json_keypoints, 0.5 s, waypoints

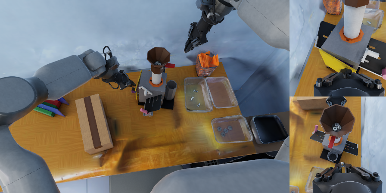R 602 -201 355, 2 28 -96, 100 8 5, 11. L 579 20 152, 10 -56 -82, -99 -17 0, 0. Camera 103 34 990, 44 -6 -90, -13 -99 0
{"right": {"points": [598.8, -235.1, 469.7, 586.2, -202.5, 353.9, 617.4, -200.0, 355.4]}, "left": {"points": [567.3, 87.6, 251.0, 569.2, 18.5, 152.3, 589.0, 21.9, 152.4]}}

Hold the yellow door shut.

{"right": {"points": [574.0, -144.8, 500.0, 566.7, -100.6, 387.8, 593.8, -104.2, 387.9]}}
